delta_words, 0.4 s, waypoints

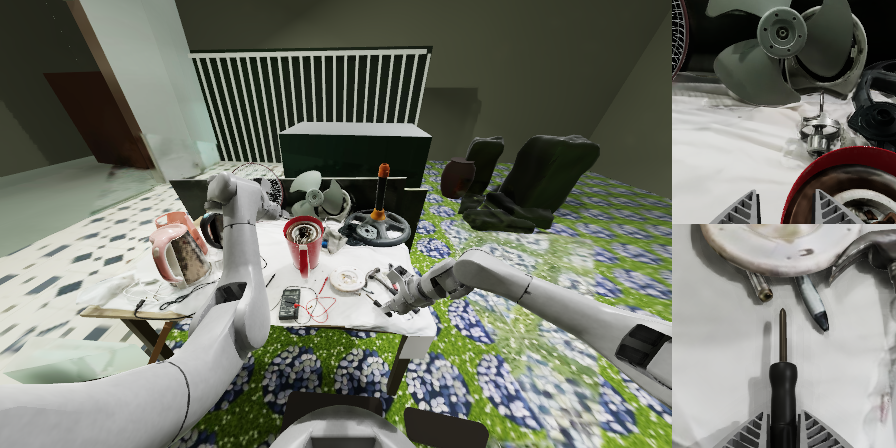R 182 675 475, -29 88 37, 80 1 61, 17. L -212 421 705, 18 64 75, 98 -9 -15, 32. Base. Camera 711, 0 54 84, 100 0 0

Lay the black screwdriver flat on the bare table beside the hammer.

R right 1 down 5 away 1 close 6 L open 2 B500500500
